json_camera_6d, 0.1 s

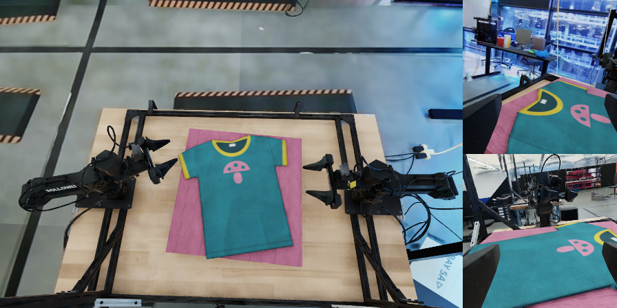R 244 82 873, -100 -4 -2, 2 -85 53, 80. L -202 -10 911, 91 -40 14, 41 74 -53, 80. Camera 1034, 0 -43 -90
{"right": {"position": [0.244, 0.082, 0.873], "rotation": [0.036, -0.525, -0.851, 0.022, -0.850, 0.526], "gripper": 0.080}, "left": {"position": [-0.202, -0.010, 0.911], "rotation": [-0.108, -0.542, -0.833, 0.408, 0.740, -0.534], "gripper": 0.080}}

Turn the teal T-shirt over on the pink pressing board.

{"right": {"position": [0.243, 0.086, 0.873], "rotation": [0.026, -0.523, -0.852, 0.018, -0.852, 0.524], "gripper": 0.040}, "left": {"position": [-0.201, -0.005, 0.910], "rotation": [-0.099, -0.543, -0.834, 0.404, 0.744, -0.533], "gripper": 0.040}}
